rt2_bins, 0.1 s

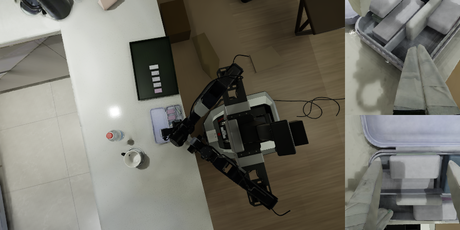R 385 -103 39, 38 -1 -92, -3 -100 0, 60. L 315 -58 21, 57 -72 -40, -79 -62 0, 0. Camera 389 -92 1234, -2 -9 -100, -97 23 0

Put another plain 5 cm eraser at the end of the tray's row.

0 128 129 127 128 128 128 103 128 128 128 128 127 127 255
